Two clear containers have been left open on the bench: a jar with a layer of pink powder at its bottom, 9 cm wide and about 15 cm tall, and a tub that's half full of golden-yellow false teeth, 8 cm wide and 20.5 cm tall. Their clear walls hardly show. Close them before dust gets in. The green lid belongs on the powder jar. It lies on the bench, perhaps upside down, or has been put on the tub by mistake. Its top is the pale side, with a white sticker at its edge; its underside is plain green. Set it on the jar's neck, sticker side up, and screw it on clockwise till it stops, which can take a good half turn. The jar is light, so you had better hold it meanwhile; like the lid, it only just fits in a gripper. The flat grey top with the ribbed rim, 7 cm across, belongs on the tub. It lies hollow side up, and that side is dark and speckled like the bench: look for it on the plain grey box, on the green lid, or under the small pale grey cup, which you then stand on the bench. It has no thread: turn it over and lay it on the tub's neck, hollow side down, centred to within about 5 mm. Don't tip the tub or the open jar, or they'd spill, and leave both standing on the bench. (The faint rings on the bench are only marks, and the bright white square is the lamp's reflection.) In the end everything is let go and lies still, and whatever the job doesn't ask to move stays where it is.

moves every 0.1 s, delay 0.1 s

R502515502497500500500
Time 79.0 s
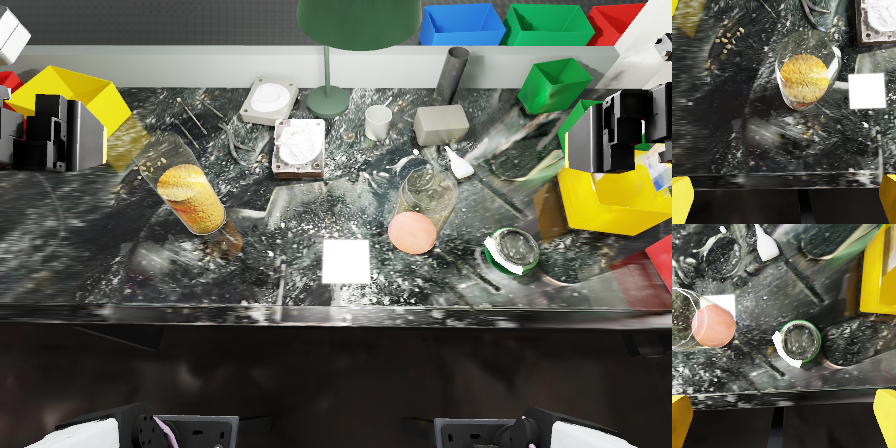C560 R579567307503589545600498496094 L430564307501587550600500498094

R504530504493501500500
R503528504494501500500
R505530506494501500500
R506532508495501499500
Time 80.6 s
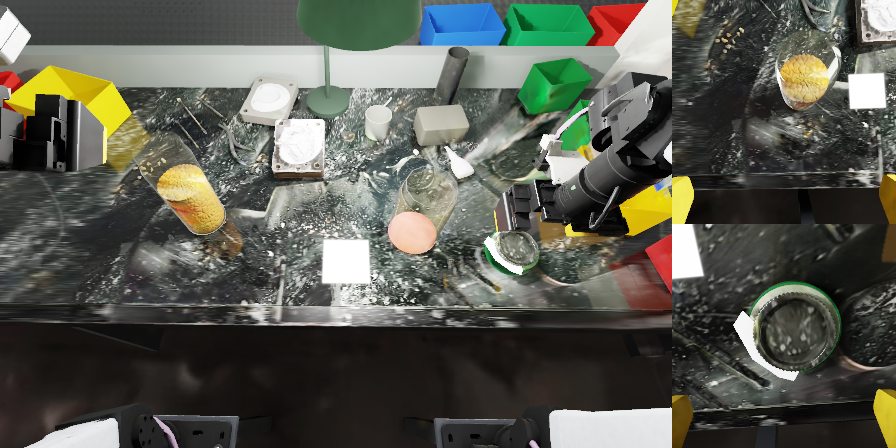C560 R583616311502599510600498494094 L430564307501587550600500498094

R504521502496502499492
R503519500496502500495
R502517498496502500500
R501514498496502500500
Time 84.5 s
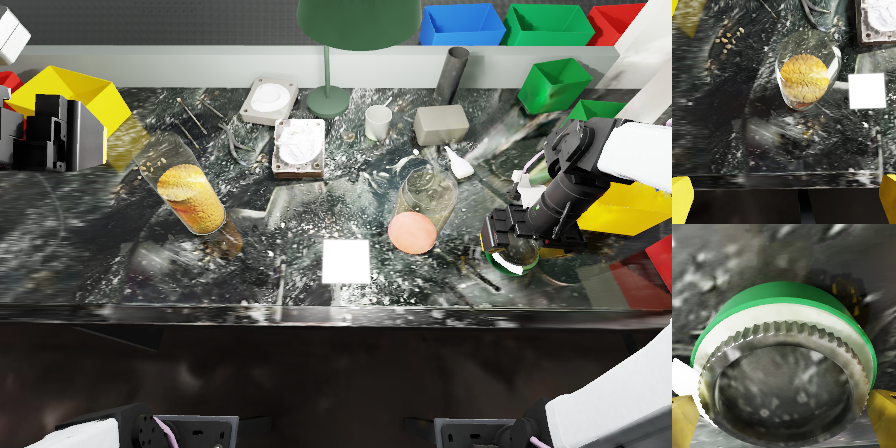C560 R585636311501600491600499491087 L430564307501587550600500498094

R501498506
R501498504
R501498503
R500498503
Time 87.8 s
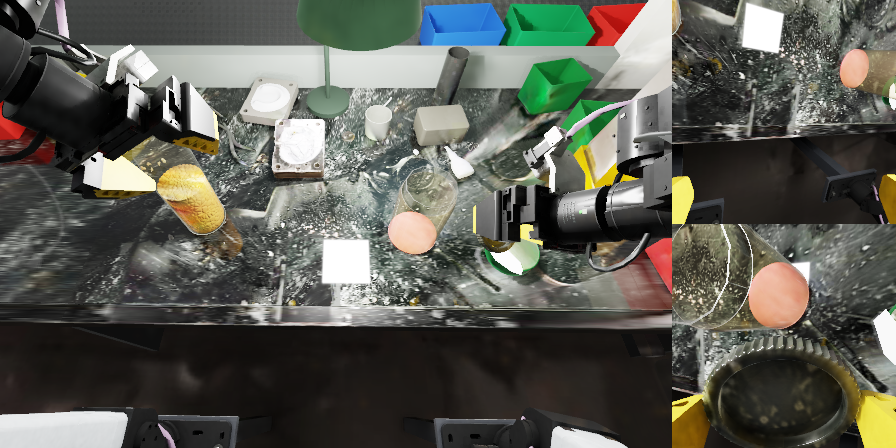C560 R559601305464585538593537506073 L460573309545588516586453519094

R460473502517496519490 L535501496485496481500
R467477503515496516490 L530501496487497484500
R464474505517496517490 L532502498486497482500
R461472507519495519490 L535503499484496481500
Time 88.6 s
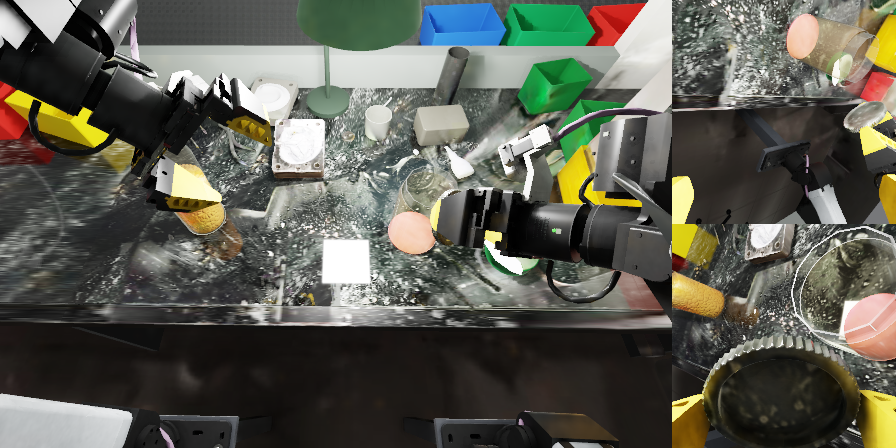C560 R539593304440562551579557522073 L477575309567574501569437536094

R452469510523493523490 L544503500480497477500
R452465512524493524490 L544501501479496476500
R454462513525493524490 L542497502480497477500
R467463511522495520490 L531496501485497482500
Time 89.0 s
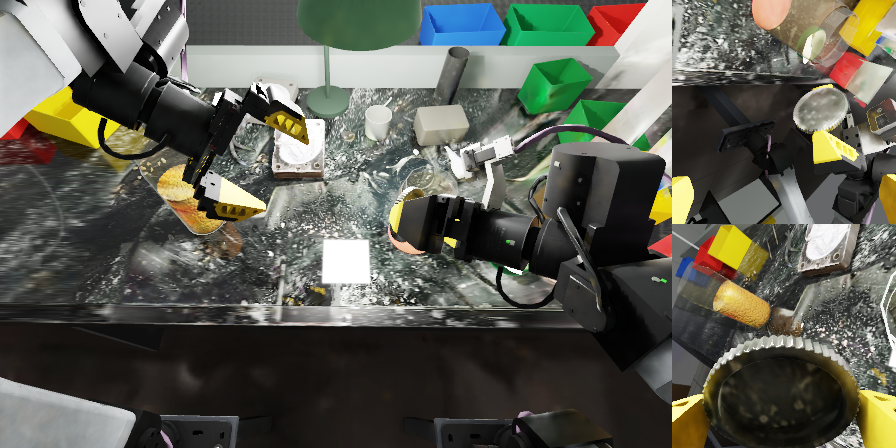C560 R525592305427544553565567535073 L489578309580560491555433549094

R472464510521496519490 L525495500487498484500
R475466507519497517490 L521495499488499486500
R474470504518496516490 L520495498489500487500
R479472503516498514490 L518496497490500489500
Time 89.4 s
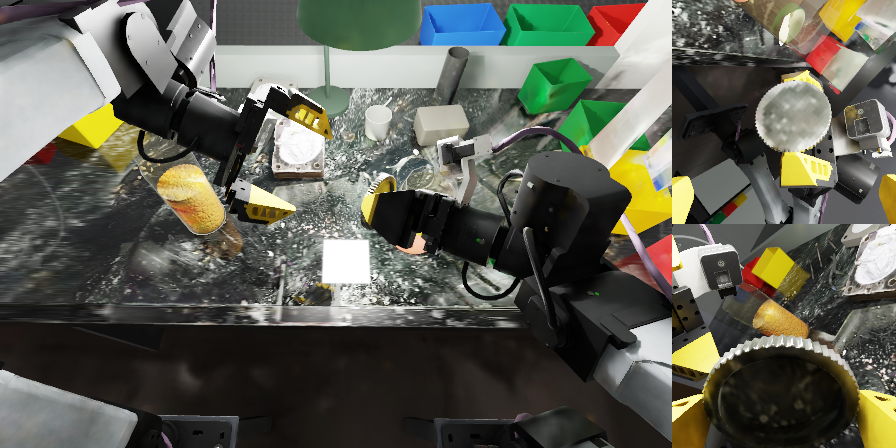C560 R516588307419526553553572545073 L496578310587548488546432557094

R484473504516499513490 L512498497491500491500
R487475503515500511490 L507498498493500494500
R489477502514500510490 L504497498495501495500
R491479501513500509490 L504498498495501496500
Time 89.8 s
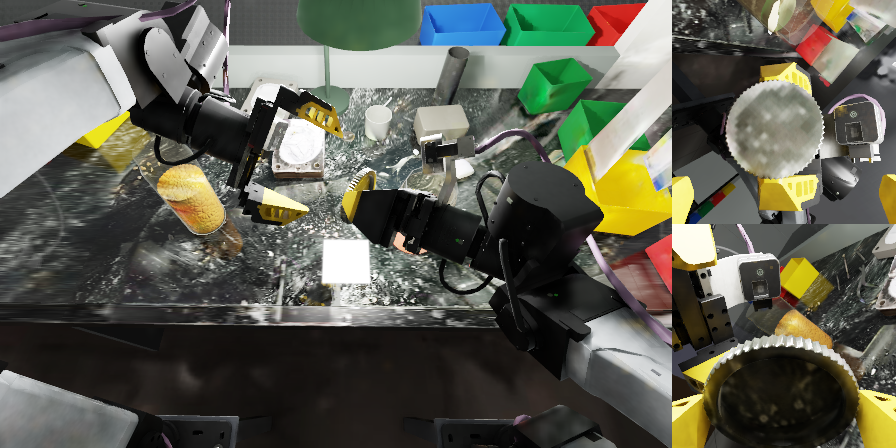C560 R510586308416515552545573552073 L499578310589543486542432560094

R491480500512500509490 L503498497496501496500
R491482499512500509490 L503498497496501497500
R492483499511500508490 L502498497497501497500
R496483498510501507490 L502500498497500498500
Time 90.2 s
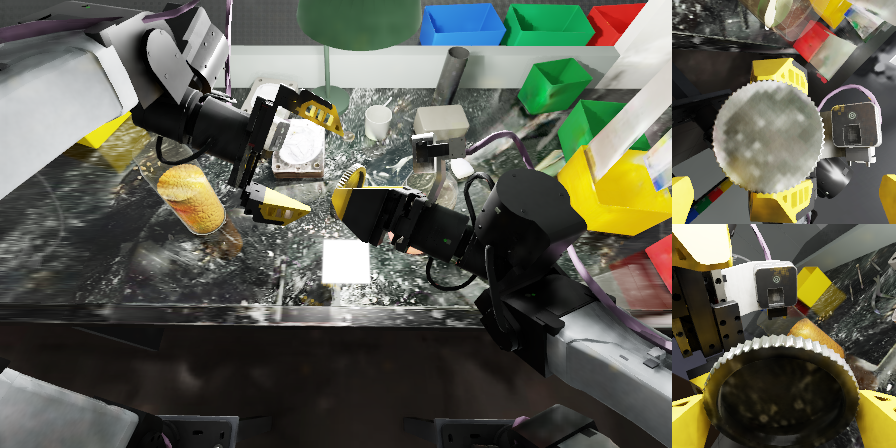C560 R507584308415508552541572556073 L499578310590541485540432561094

R499482498509501506490 L501500498
R501484497508501505490 L500500498
R501487497507501504490
R501489497506501503490
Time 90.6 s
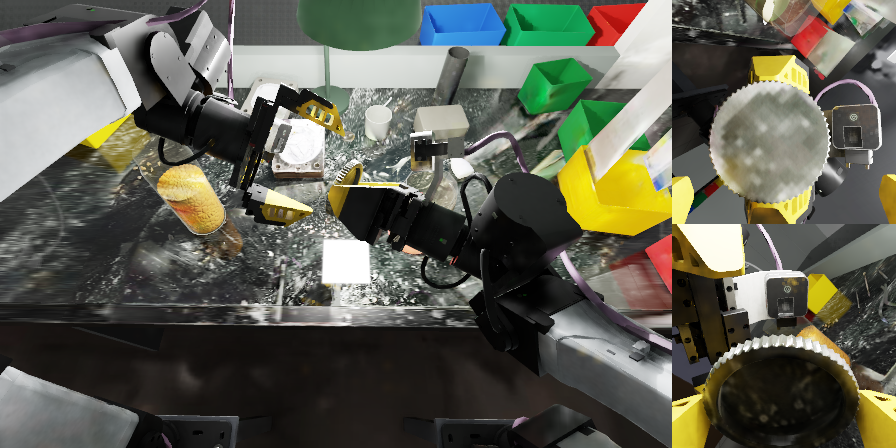C560 R506583309415504553539572558073 L499577309591539484539433563094

R500490497506500503490
R500490497505500503490
R500490497505500502490
R500492498503500502490
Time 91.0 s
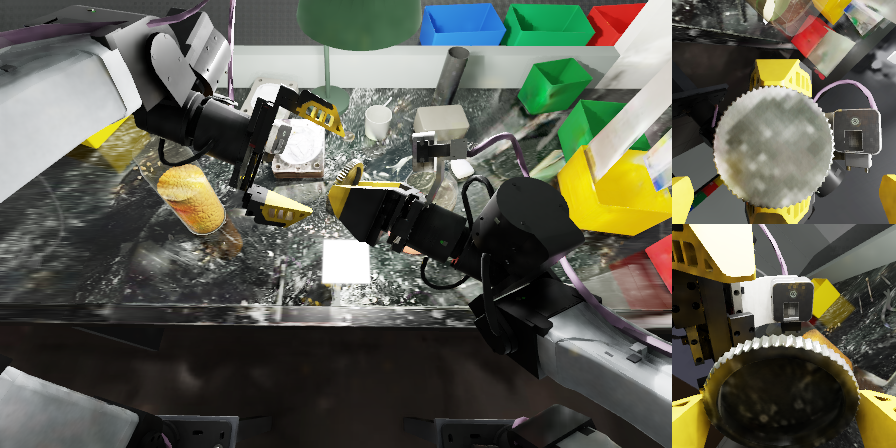C560 R506582308415501553538570560073 L499578309591539484539433563094

R500495499
R501496499
hold
hold
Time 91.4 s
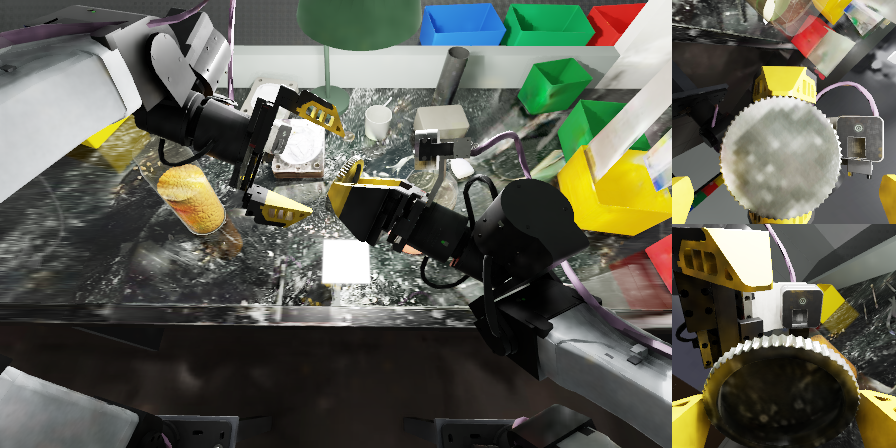C560 R506580308415499553537569561073 L499578309591539484539433563094

hold
R500503501
R500503501
R500503501
R500503501
R500503501
R500503501
R500503501
R500503501 L505501498500502500500
R500502500 L509502496500504500500
R500502500 L508502496500503500500
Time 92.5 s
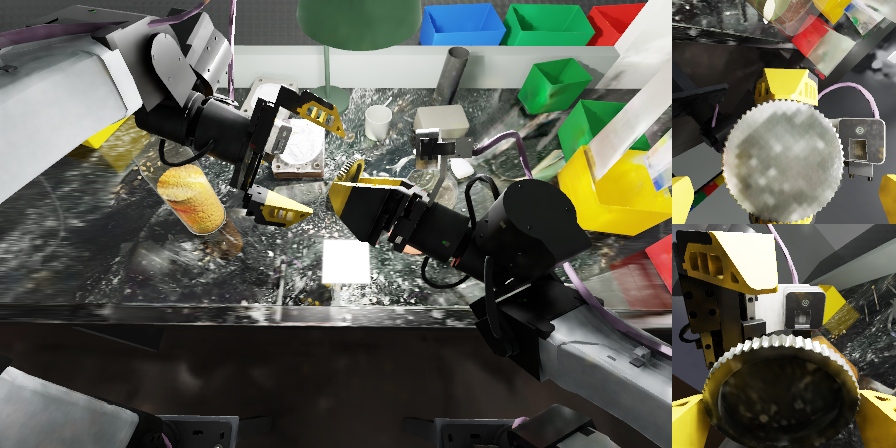C560 R506580308415498553537569562073 L500578309591539484540433563094

L508503498500503500500
L507504500499503500500
L509505501499503500500
L510507501499503500500
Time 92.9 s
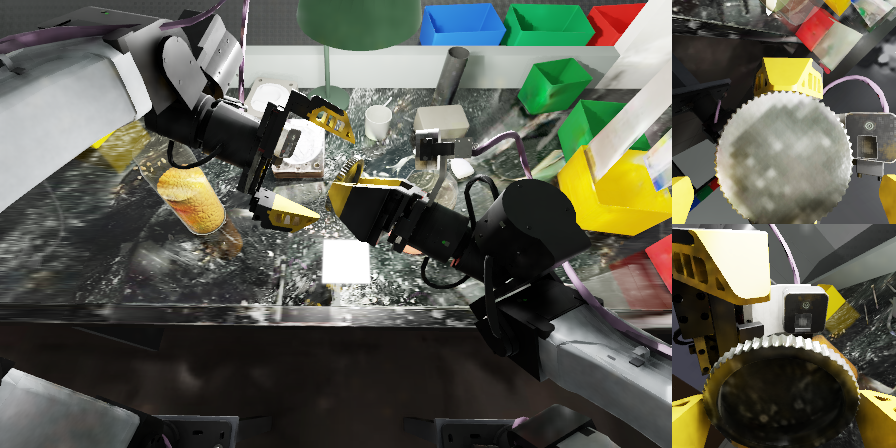C560 R506580308415499553537570561073 L502578307590539481542433562094

L510507503499503500500
L510507504499503500500
L507506505
L505504506
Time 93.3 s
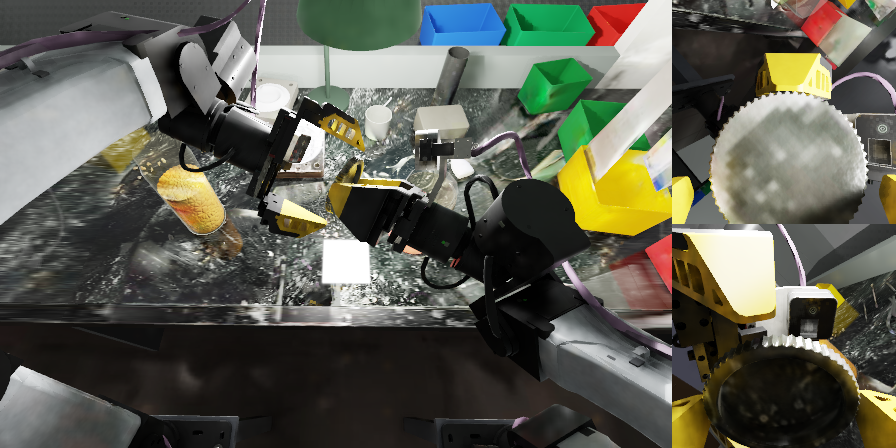C560 R506580308415499553538570561073 L505579306589539477544434561094

L503501507
L503501507
L503501506
L503501506
L502501505
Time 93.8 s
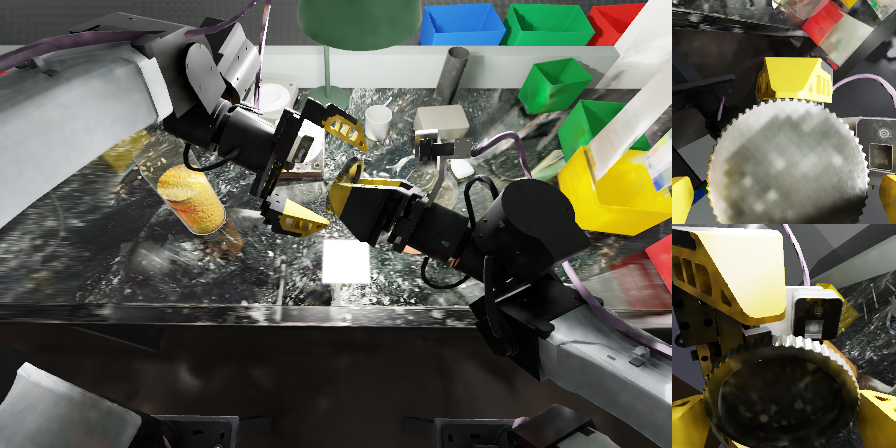C560 R506580308415499553538570561073 L505580306589539477545435561094

L501500503
hold
hold
hold
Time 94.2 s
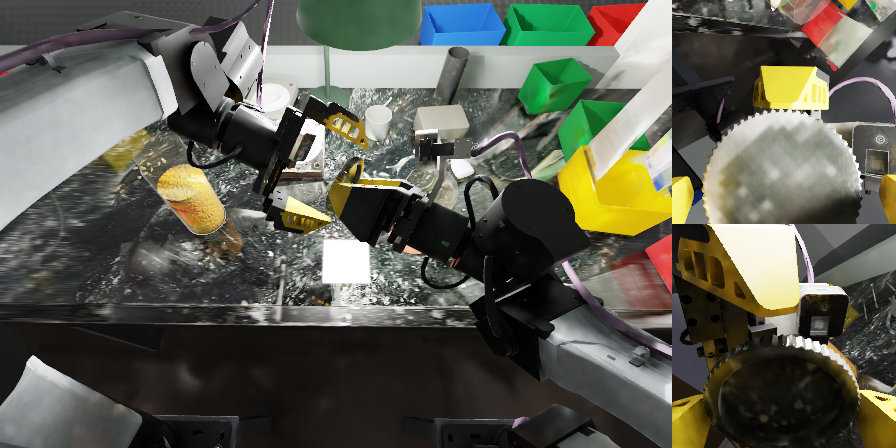C560 R506580308415499553538570561073 L506580307589539477545434561094

L500500500500500500460
L500500500500500500460
L500500500500500500460
L501499500500500499460
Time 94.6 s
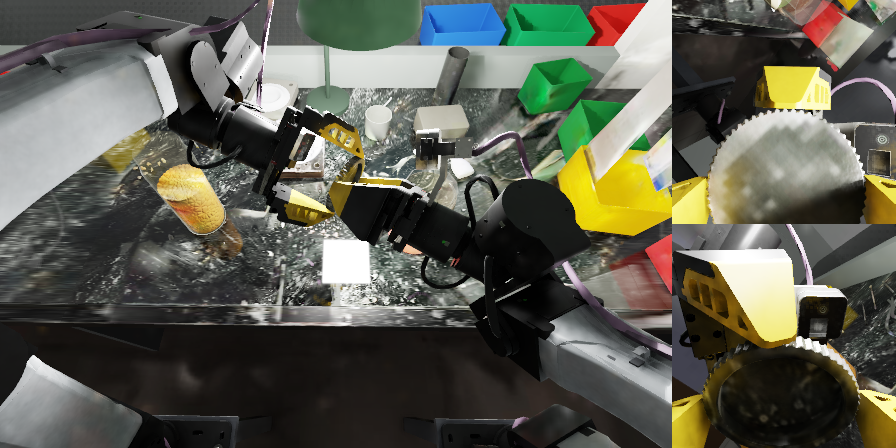C560 R506580308416499554538570561073 L506580307589539477545434561073

L501499500500500499460
L501499500500500499460
hold
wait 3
R500500500500500500522
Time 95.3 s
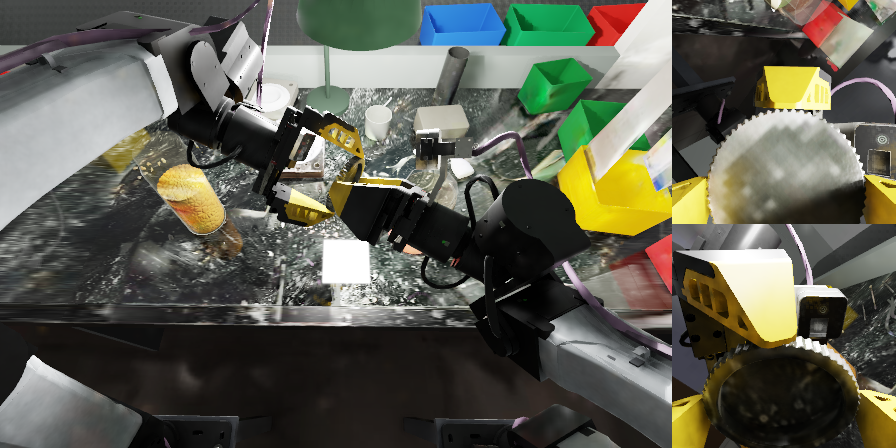C560 R506580308416499554538570561073 L506580307589539477545434561073

R500501500500500500522
R500500500500500500520
L499501499
L498503498
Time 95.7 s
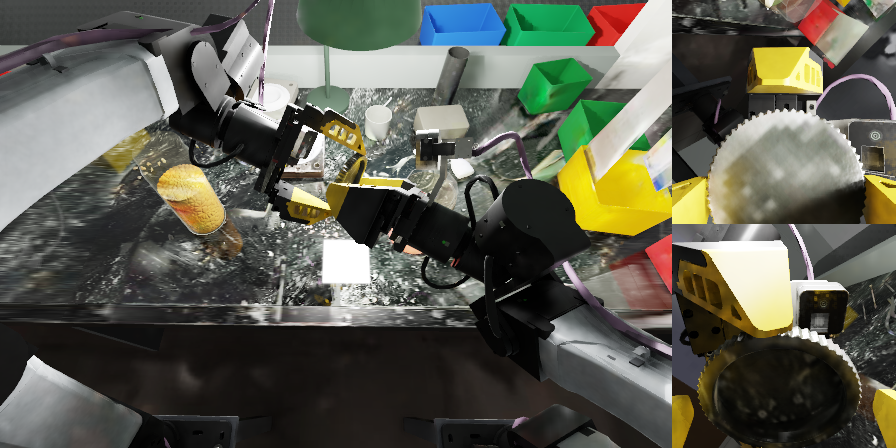C560 R506580308415499553538570561094 L506579308590537477544432560073

L498503498
R513500493502503500500 L492501500499498503490
R526501485504506501500 L486499502501496504490
R526499485504506501500 L486499502501496504490
R529500487499506496500 L478499505506496510490
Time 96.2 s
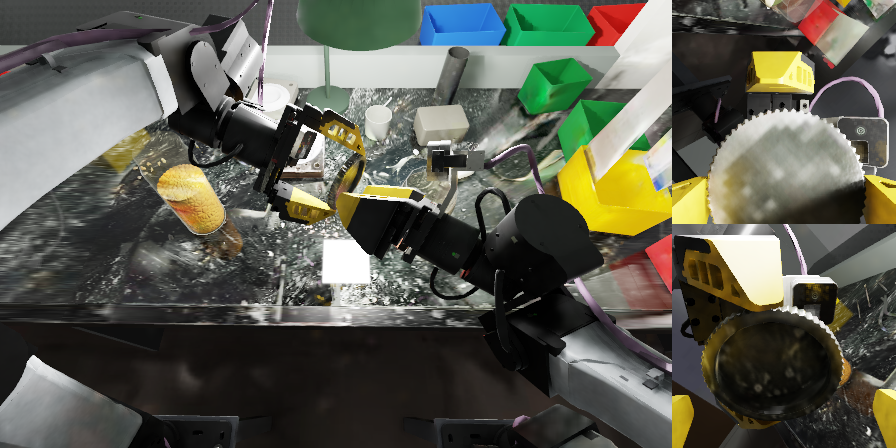C560 R511581305417499556539570560094 L506579308590538477543433560073

R531505489493506490500 L471499507509496516490
R526510491491505490500 L474497506510497515490
R524520491487504486500 L469497508513497518490
R524527493483503484500 L464501507513497521490
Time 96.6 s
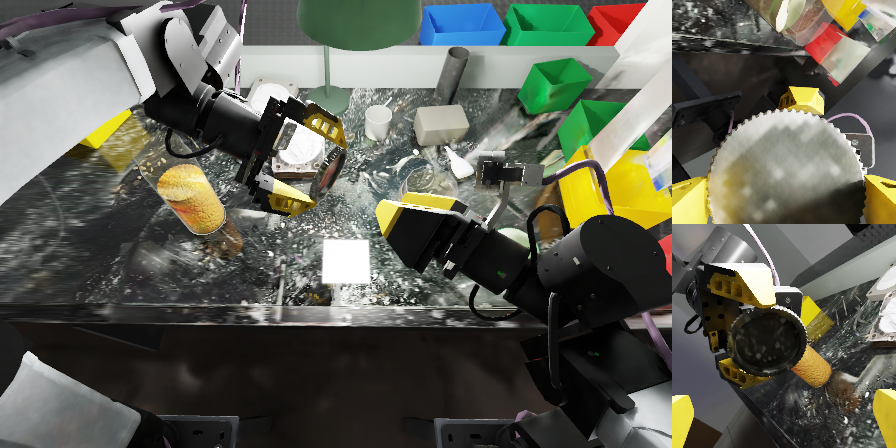C560 R521580302422503563547569555094 L500580310587547483547435559073

R531530493481505481500 L458500509515497525490
R534529491481506481500 L454499511517497526490
R532533490480505480500 L453498510517497527490
R531536490479504480500 L451499510516497528490
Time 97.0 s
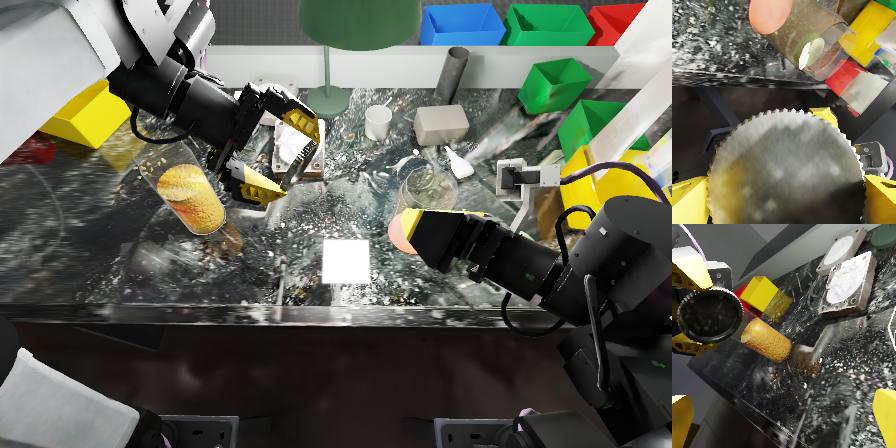C560 R531587301430527567562568538094 L490580314576564492557439554073

R532536491479504480500 L450498510516497529490
R533534494480504480500 L450497511516497529490
R536533497481504480500 L449496511516497529490
R537532499481504480500 L448494512516497530490
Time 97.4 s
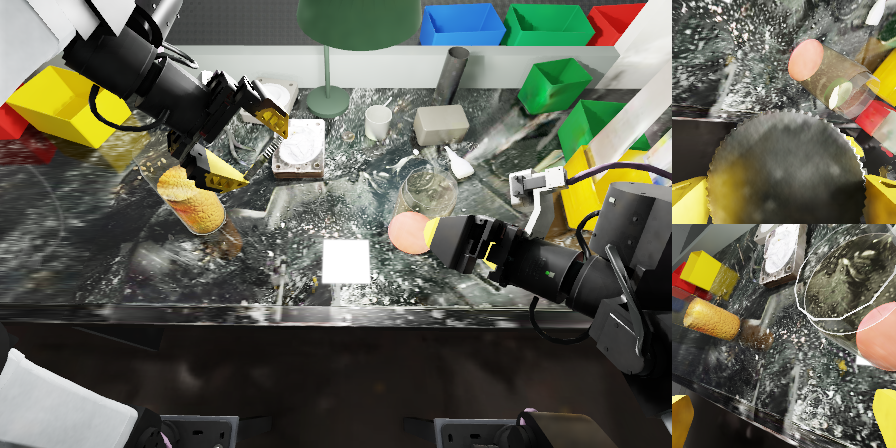C560 R542597301442552563576562519094 L479580318559580503569447549073

R526521498487501485500 L460493509513497523490
R526519500488501485500 L460493509513497523490
R529520502488501484500 L457492510513497524490
R526515504490501486500 L462491509512498520490
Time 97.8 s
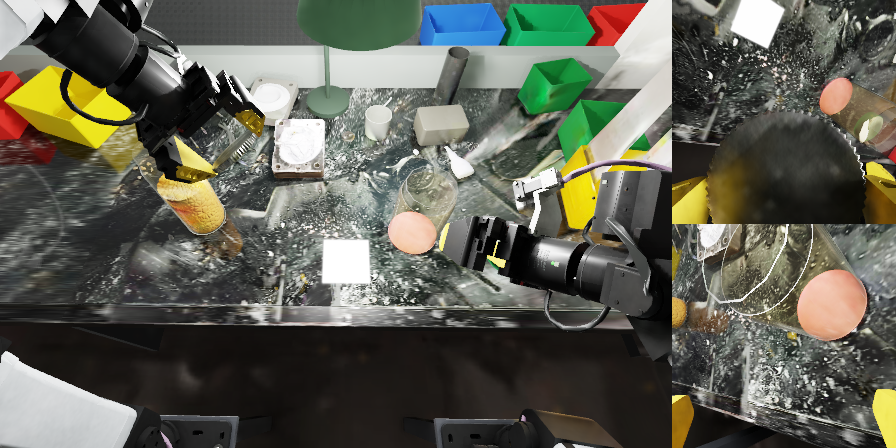C560 R550606301453570554584553505094 L469580321542590512578458546073

R529517505489502485500 L459490512514497521490
R532518505488502485500 L457490512514497523490
R528515506490502487500 L463490512513498520490
R531518506488502486500 L460493514514497522490
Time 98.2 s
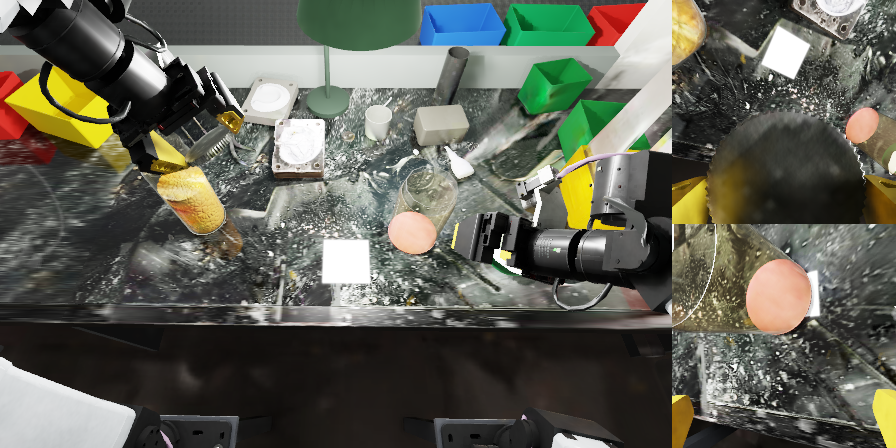C560 R559613303464582545590543495094 L461580323527594520583467545073

R532519507487502484500 L457496516514497524490
R528515507489501486500 L461496514513497521490
R532517507488502485500 L458499517513497523490
R534519508487503485500 L455502519514497524490
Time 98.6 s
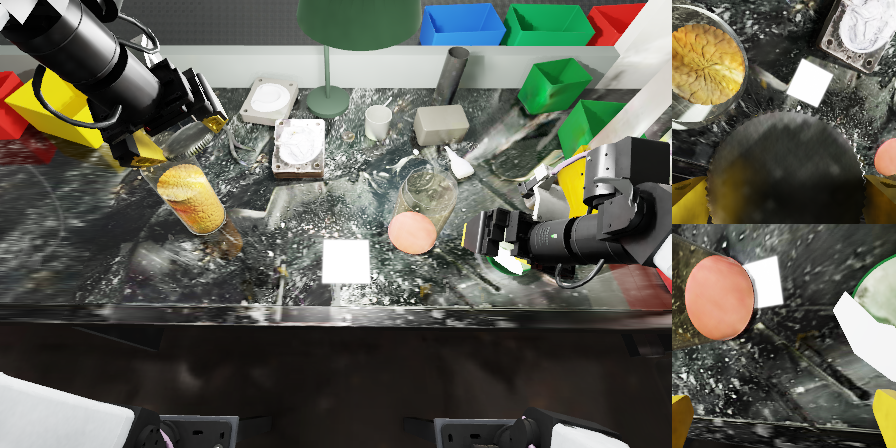C560 R567620305475591535594530488094 L453581326512595528587477544073

R530515508489503487500 L460501517513497522490
R529516508488503487500 L461501517513497520490
R527514507489503487500 L464499517514497519490
R526513509489503488500 L466500515513497518490
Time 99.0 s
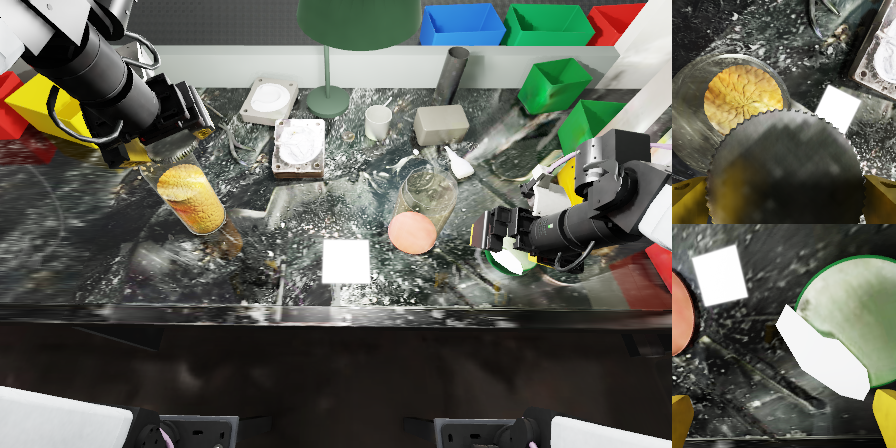C560 R575626308487596524597517481094 L445586329497594533589487543073

R522511505491502490500 L470496514512497516490
R518509504492502491500 L477490513510497512490
R516507503493502493500 L481487510509497509490
R514506503493502494500 L484486507507498508490
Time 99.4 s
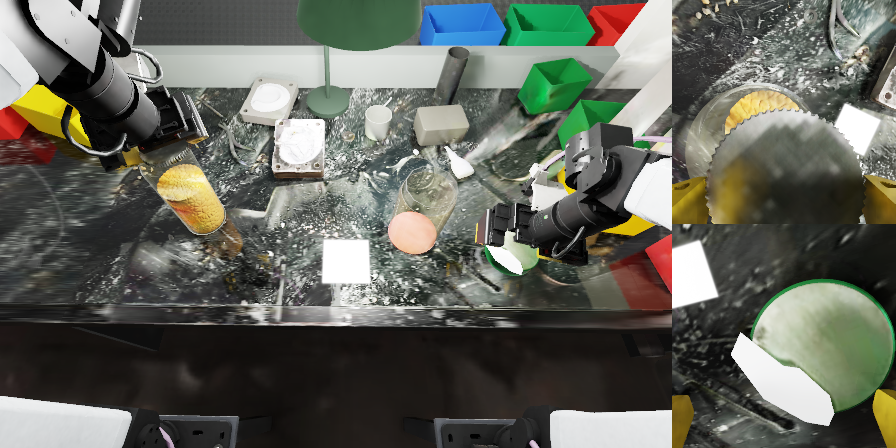C560 R580630311496598517597507479094 L441589331489592538590493543073

R512506502493502495500 L485488505506498507490
R511505501494502495500 L486488503506498507490
R510505501494502495500 L486488503505498506490
R509505501494502496500 L488490502505498505490
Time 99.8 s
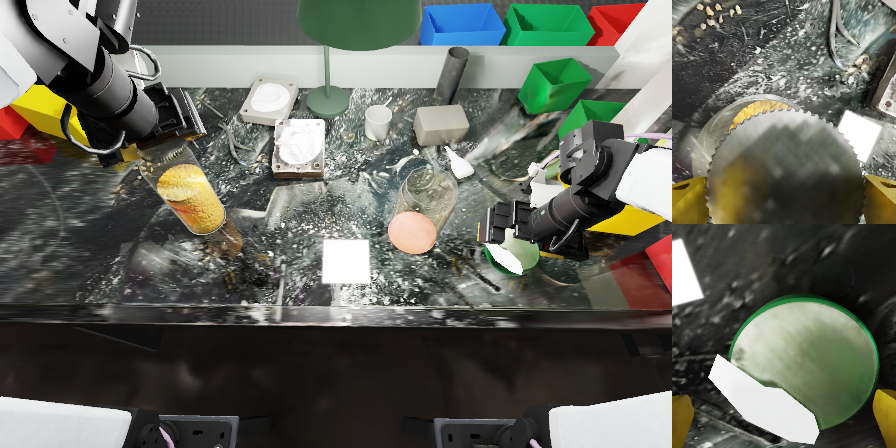C560 R583632312500599513597502477094 L440588332487590541590494543073

R508504501494502496500 L492493501503498504490
R507502500495502497500 L496497501
R505500498496501498500
R503499497497501499500
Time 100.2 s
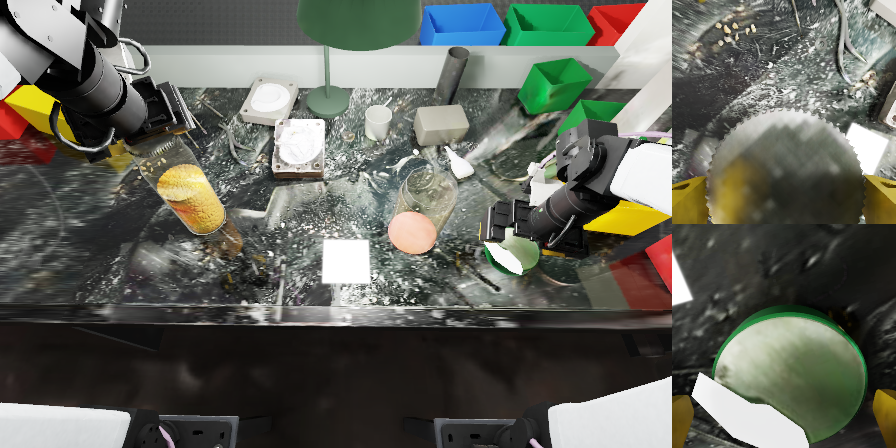C560 R585634314503599511597499476094 L437586333482588544589496545073

R502499497497501499500 L501501500
R502500497497500499500 L502502500
R502500497497500499500 L502502500
R502500498497500499500 L502502500
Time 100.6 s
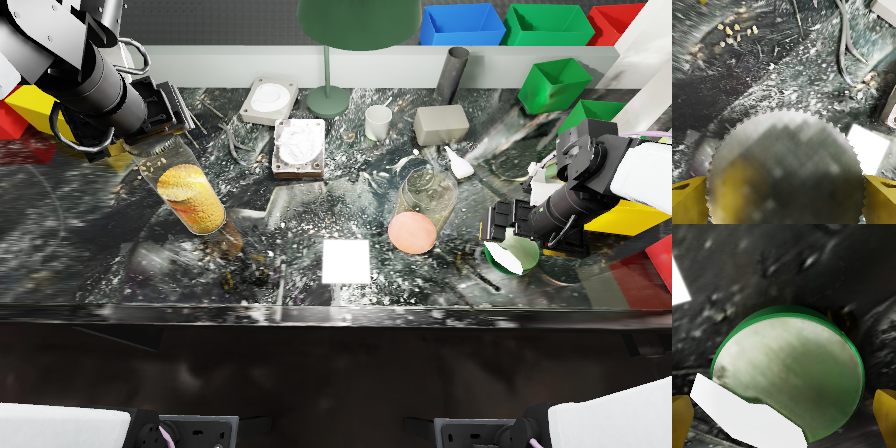C560 R585633313504599510597499476094 L437586333482588544589496545073

L501502500
hold
hold
hold
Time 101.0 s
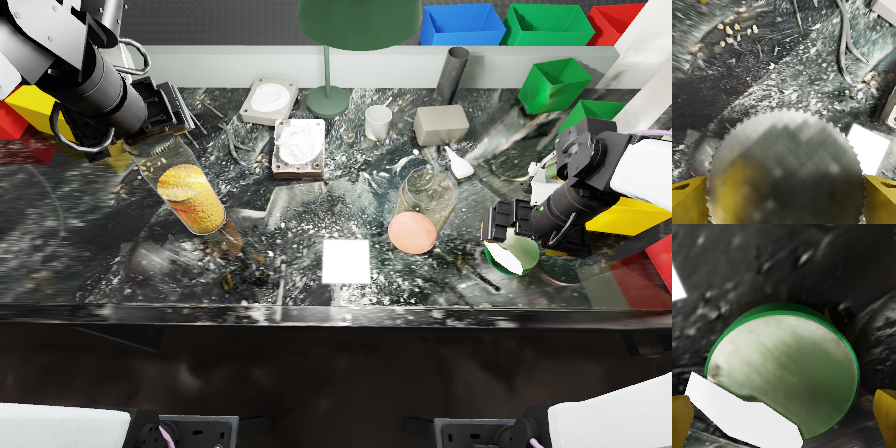C560 R586633313505600508597497476094 L437586333482588544589496545073

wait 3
L501504500499500499490
L501506500498500499490
L501508499497500500490
L501510500496500500490
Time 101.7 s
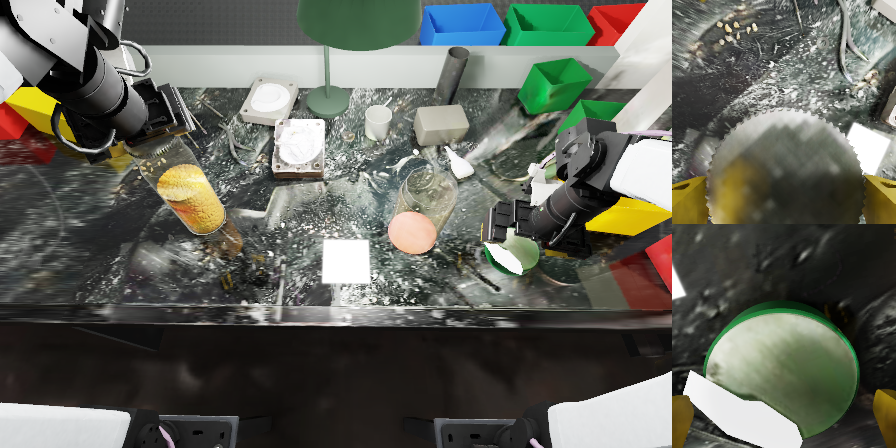C560 R586633313505600508597497476094 L437586333482588543589496545073

L501513500496500500490
L500513500495500500490
L500511500496500500490
L500507500
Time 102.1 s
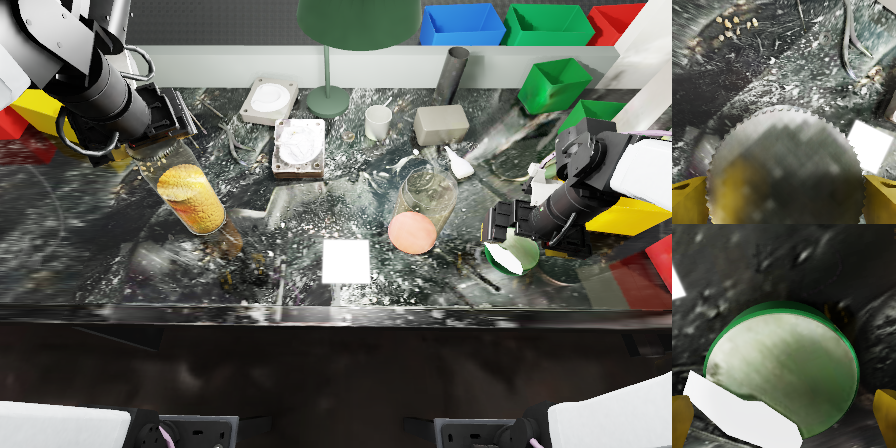C560 R586633313505600508597497476094 L437588332482589541589497545073

L501505500
L501505500
L500505500
L500504500
L500503499
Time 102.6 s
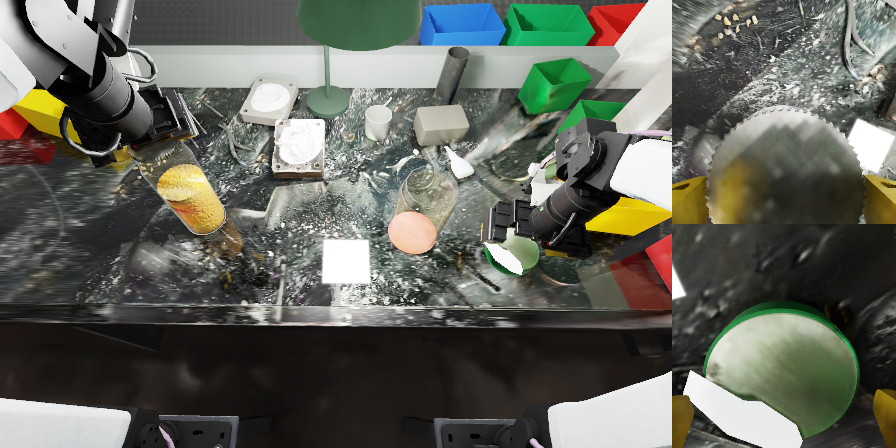C560 R586633313505600508597497476094 L437589333482590540589498545073

hold
hold
hold
L500500499500500500522
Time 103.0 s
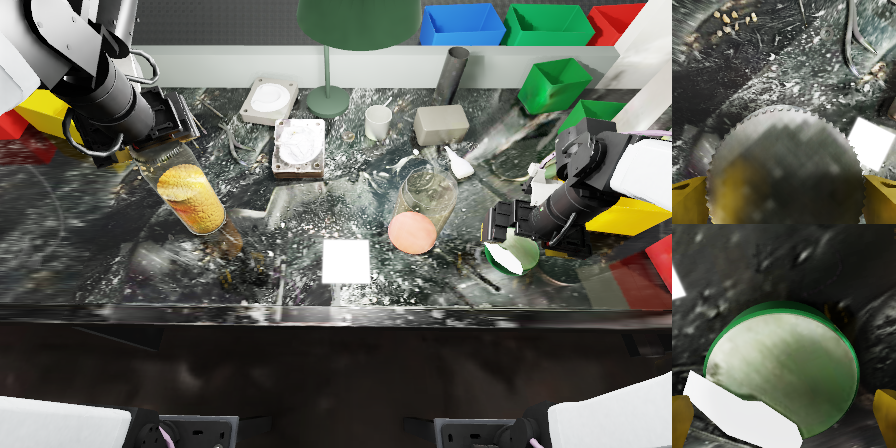C560 R586633313505600508597497476094 L437590333482590540589498545073

L500500500500500500522
L500500500500500500520
hold
hold
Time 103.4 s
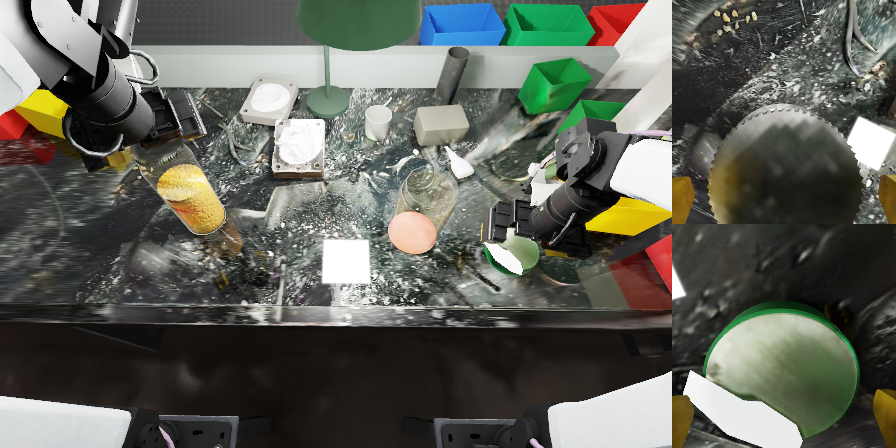C560 R586633313505600508597497476094 L437590333482590539589498545093

hold
R500505501498500501500 L500489500503500500500
R500509501497500501500 L500481500506500500500
R500509501497500501500 L500480501506500500500
R499508500497500501500 L500473501509500499500
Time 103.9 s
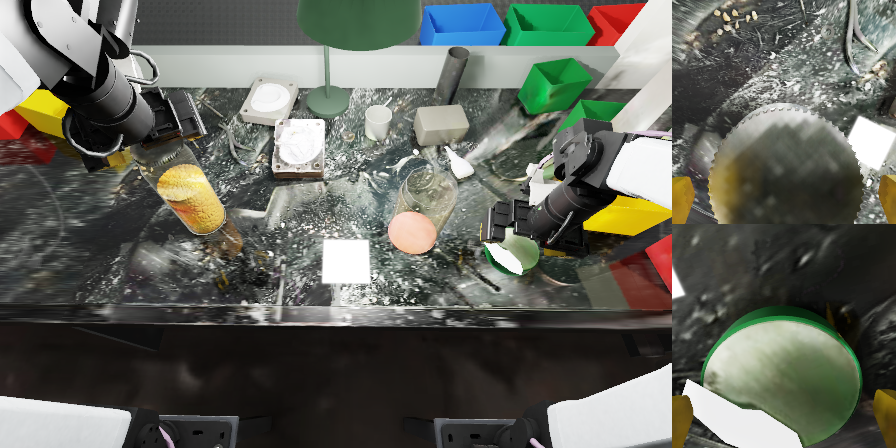C560 R586635313504600506597497476094 L437590332482590539589498545093

R500506501 L500469501510500499500
R500505501499500501500 L500468500510500499500
R500506500498500501500 L500469500510500499500
R500505500 L500473500509500500500
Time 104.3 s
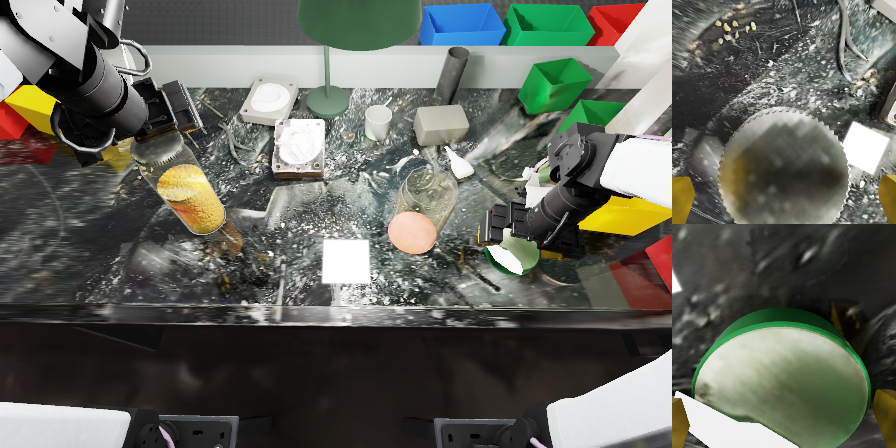C560 R586637313504600503597497476094 L437585333482588544589496545093

R499503501 L500478500507500500500
R499504500499500500500 L500481500506500500500
R500506500498500501500 L499483500506500500500
R500509500497501501500 L499484500505500500500
